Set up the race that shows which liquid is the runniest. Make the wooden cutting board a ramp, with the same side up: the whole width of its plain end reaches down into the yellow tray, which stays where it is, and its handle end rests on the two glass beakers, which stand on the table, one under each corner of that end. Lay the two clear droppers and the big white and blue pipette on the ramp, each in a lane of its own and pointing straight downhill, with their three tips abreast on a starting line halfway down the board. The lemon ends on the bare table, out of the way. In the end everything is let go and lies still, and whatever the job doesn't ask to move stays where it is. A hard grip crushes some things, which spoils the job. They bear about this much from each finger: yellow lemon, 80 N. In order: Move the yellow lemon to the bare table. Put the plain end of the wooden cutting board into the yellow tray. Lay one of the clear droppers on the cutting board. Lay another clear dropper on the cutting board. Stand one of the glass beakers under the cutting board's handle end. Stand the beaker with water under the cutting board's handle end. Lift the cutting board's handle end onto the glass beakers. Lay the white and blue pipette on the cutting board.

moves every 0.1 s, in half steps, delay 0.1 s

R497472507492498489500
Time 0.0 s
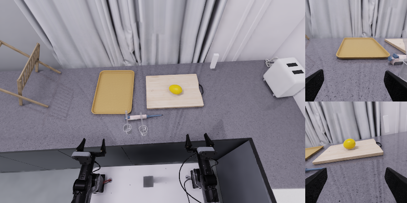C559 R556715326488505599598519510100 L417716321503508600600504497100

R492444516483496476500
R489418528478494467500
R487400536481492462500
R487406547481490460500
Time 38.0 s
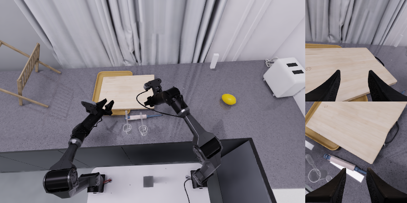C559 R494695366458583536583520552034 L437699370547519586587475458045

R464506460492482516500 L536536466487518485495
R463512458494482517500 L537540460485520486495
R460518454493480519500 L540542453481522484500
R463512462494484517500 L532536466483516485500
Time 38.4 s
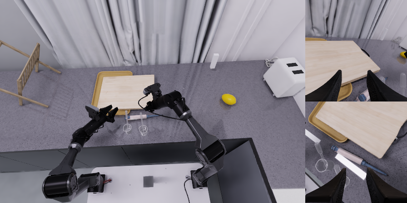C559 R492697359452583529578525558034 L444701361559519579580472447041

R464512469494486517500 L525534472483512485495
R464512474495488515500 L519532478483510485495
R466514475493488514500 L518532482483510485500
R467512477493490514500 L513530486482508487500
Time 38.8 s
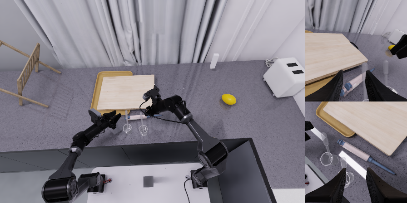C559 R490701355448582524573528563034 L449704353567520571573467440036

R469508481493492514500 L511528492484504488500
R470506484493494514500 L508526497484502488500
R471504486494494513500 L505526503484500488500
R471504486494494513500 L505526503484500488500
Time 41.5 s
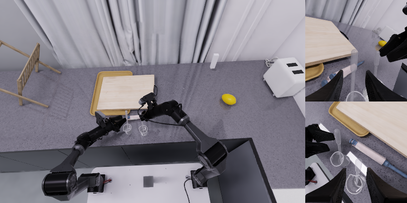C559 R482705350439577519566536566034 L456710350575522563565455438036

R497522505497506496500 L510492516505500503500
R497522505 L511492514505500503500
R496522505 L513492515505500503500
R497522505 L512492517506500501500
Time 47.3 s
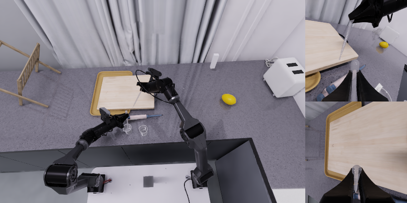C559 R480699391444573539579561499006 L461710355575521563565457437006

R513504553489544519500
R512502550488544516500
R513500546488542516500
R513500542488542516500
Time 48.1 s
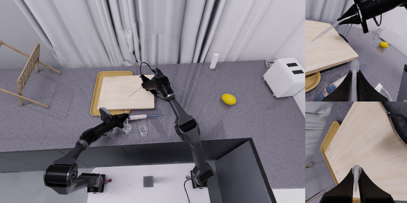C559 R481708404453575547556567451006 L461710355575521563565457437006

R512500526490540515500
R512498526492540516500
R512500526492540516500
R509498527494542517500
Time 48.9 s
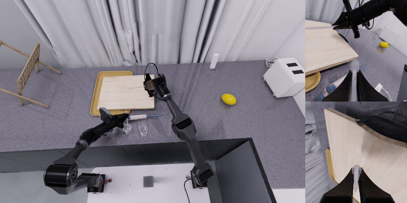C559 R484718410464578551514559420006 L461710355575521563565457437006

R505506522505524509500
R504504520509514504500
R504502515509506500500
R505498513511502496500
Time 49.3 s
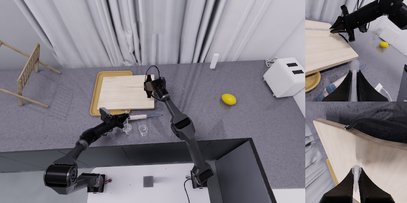C559 R484723412467578553500556417006 L461710355575521563565457437006

R503492512511500496500
R503494512512500497500
R504494511511498496500
R502494510511498496500
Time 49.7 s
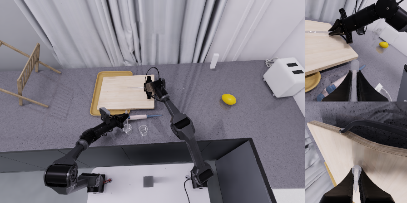C559 R484726413467578554499556417006 L461710355575521563565457437006

R503486508511498496500
R506488505509498495500
R507488503509498495500
R507488503507498495500
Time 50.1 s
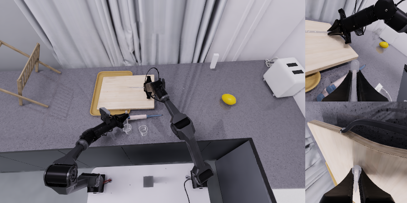C559 R483727414467577555498558418006 L461710355575521563565457437006

R508486502507498495500
R508486502507498495500
R506486501507498495500
R505490503504498495500
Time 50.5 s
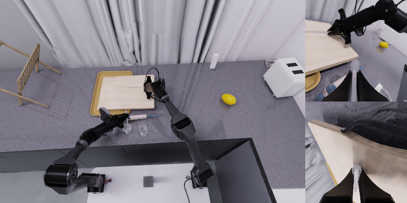C559 R483726414467576556499559419006 L461710355575521563565457437006

R505490503
R504490502
R500492500
R500492500
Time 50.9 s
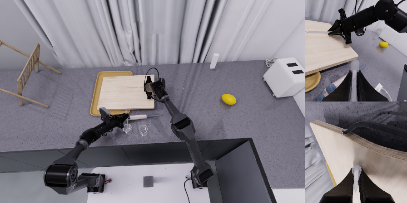C559 R484726414468576556501560420006 L461710355575521563565457437006

R500492500
R500492500
R500492500
R500494500
R499494502
R497494501
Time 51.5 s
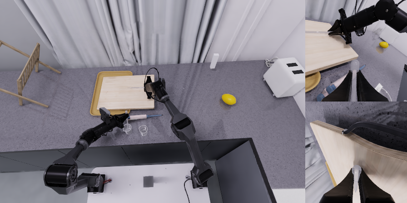C559 R484726414468576556501559420006 L461710355575521563565457437006

R497496501
hold
hold
hold
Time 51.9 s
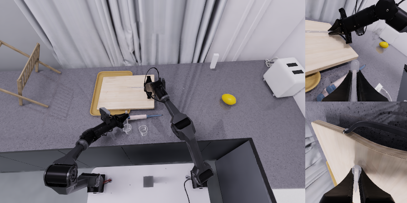C559 R484726414468576556501560420006 L461710355575521563565457437006

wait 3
R500502500500502500514 L499470502
L499440506
R502502501500502500496 L498430508
R500500500500500500492 L497426512
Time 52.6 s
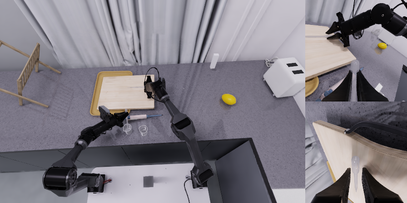C559 R484725414468576557501560420016 L461704355576520562564458436006

L494426517
L493432519497494501500
L485438537506486505500
L478444556514480507500
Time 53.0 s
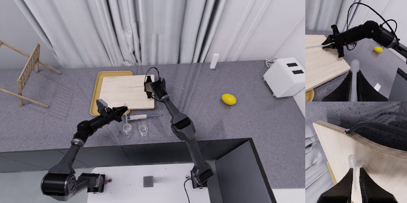C559 R484725414468576557501560420010 L462691357577520561563459434006

L477450562518478509500
L472458573521474512500
L468464585523470513500
L470474577519472511500
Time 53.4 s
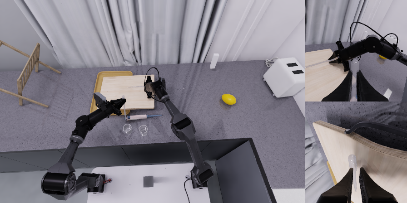C559 R484725414468576557501560420010 L460681365571516568569471434006

R500496500500500500511 L467474579519468511500
R500492500500500500511 L462472584520466514500
R500492500500500500505 L466480570515470514500
R506468487 L465484563513472515500
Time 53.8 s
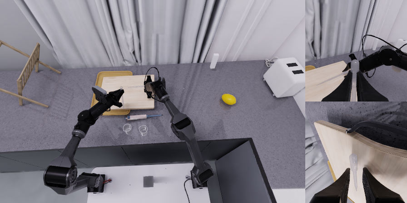C559 R484724414468576557501560420021 L457676376562511578579484440006

R512448475 L467484560513472515500
R516426466 L465480563515472516500
R511416454505490494500 L463480569515468520500
R503420448511482487500 L462482570513466524500
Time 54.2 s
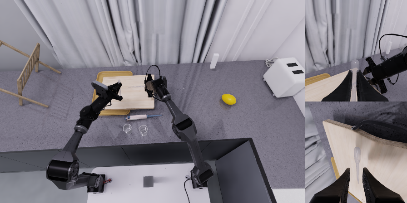C559 R486716411468576557501560420021 L453674385551508585586496449006

R498442453511478485500 L467486560509470522500
R492464452511472481507 L467490560507470528500
R489476448513468477507 L465492563505468531500
R487480445517464475506 L468498567502468538500
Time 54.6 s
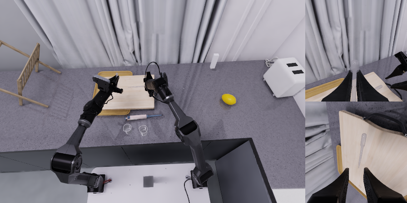C559 R485704403465574558515566426026 L449672396537509593592510462006

R484478446521462475500 L470504563498470541500
R486478447523462475500 L478514556493474543500
R487482447523464475500 L483516550491478547500
R490488446523464475507 L493520539488484548500
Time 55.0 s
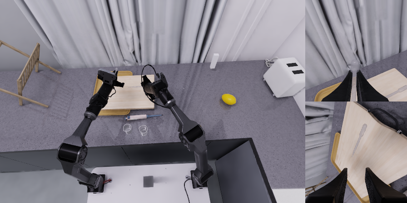C559 R483698393462572558537569438030 L445676408520517596593528476006

R490492446523464475506 L500522529483490545500
R493496446524462474506 L509522518482496542500
R493498446524462474500 L516520512481502540500
R495502446524462474505 L522518506484508539500
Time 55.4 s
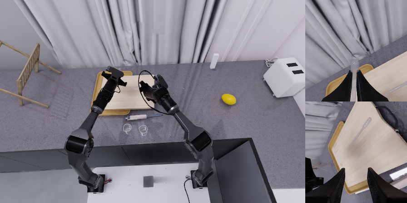C559 R483693382458569559556570457038 L446685414510533594586544475006

R496506447524464474500 L526516501485512537500
R497510445524464474505 L532514498485514535500
R499514446523464475500 L534510494486516533500
R499518446523464475505 L536508490485520531500
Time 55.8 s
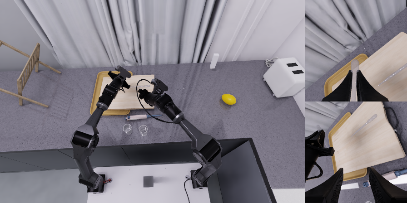C559 R484690371454567559572567480045 L452695415509548587575554462006

R501522447525464475500 L537506487486522529500
R501526447525464475500 L539504483489524528500
R502530450525464475500 L542504482490526526500
R502534450524464474506 L543502479491528524500
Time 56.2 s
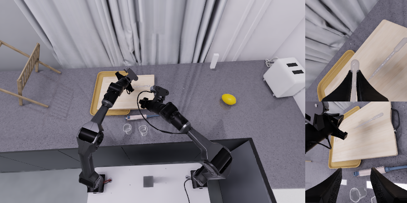C559 R487689360450564558580559504049 L460703414513561578561557445006

R502536450524464474506 L543498476491530523500
R504540451525464475506 L542496472492532521500
R504542451525466475500 L543494470493534519500
R505546452525466475505 L542494467494534517500
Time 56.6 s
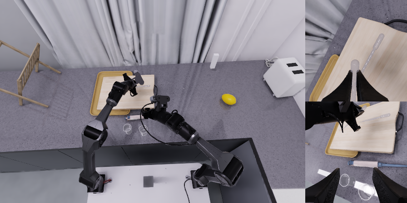C559 R490690349445561557583547529057 L468709411520570568544556430006

R505550453525466475500 L543496465494534517500
R506554454525466475505 L543496465495534515500
R504556455525466475500 L543496465496534513500
R505560456525466475505 L539498465497532512500
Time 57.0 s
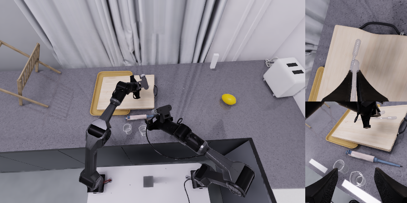C559 R495693338441558556580532551063 L477715407527577558525553419006

R505562456525466475500 L535498468497530510500
R505570456525466475506 L529502472498526508500
R503572461523468475505 L524502478501520507500
R496562476516476481500 L513494482502514505500
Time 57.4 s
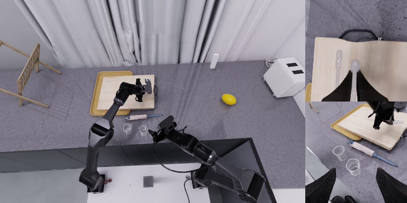C559 R499698329436555554571514569070 L484721403532581549508549413006

R489562490507484486500 L504490487503508504500
R486564498503490490500 L500486491
R485566499500492491500 L496486494
R484562501497494492500 L495484496
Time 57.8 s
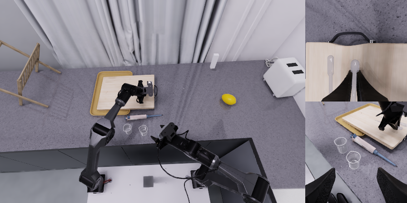C559 R501703325434554553565504576071 L486725402533582546503548412006

R483556503498496490500 L495480496
R483552503497496492500 L495478496
R483550503495496491500 L496480494
R483550503495496493500 L496482494
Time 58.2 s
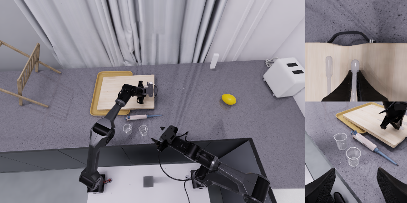C559 R502707324434553553563501578071 L486726402533582547503549413006

R483550503495496493500 L495484491
R483548503495498493500 L495486491
R485542504495498493500 L494484488
R484538506492500494500 L494484488
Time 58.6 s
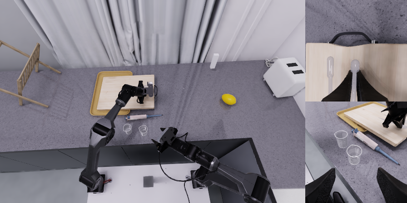C559 R502709324434553553562499579071 L486726403534581548503550414006

R484536506492500494500 L494484488
R484536506490500493500 L494484488
R482536505490498493500 L493484488
R482536505490498493500 L494486488
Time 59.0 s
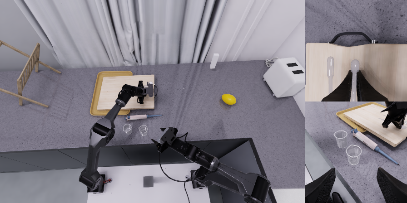C559 R502710324434553553562499579071 L486726403534581548503550414006

R485534504492500494500 L495486491
R489528504492500494500 L498488495
R496518505495500496500 L497488496
R497512501 L498488499
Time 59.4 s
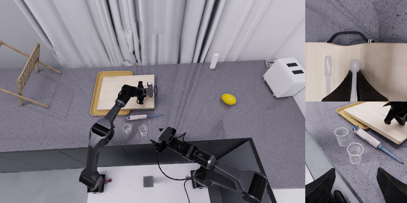C559 R500713324434556551561500579071 L486726401534582547503549413006

R497504501 L496488503
L498490504
L498492504
L498494504
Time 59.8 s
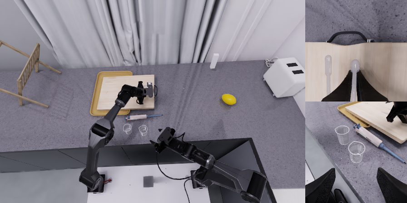C559 R499714324434557550561500580071 L485726401533582547503549413006

L501494503
L501496503
L501496503
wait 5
L500500500500500500514
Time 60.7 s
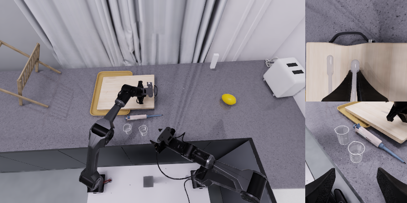C559 R499714324434557550561500580071 L485725401533581548503550413006

hold
L500500500500500500496
L500500500500500500492
hold
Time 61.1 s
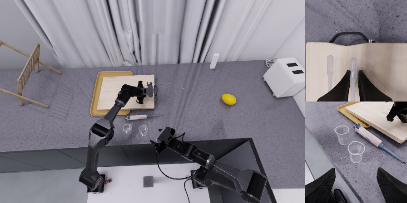C559 R499714324434557550561500580071 L486725401533581548503550413011

hold
hold
hold
hold
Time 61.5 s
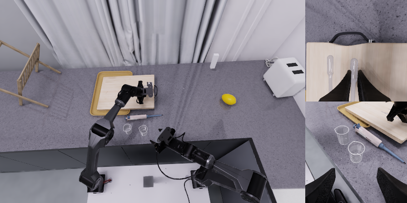C559 R499714324434557550561500580071 L486725401533581548503550413010

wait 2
L500496500500500500511
L500492500500500500511
L489452486500498500506
L481418471
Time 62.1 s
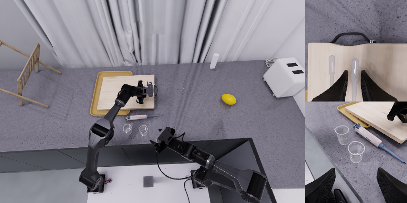C559 R499714324434557550561500580071 L485723402533581548503550414021

L471400449496490494505
L469396434494484488500
L469424425490474484508
L474458421484470483506
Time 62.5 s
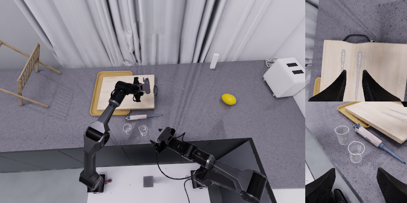C559 R499714324434557550561500580071 L481706394534579551511550414027

L483490443485476489500
L484502446486476487507
L479504441487474485507
L482508454491478487500
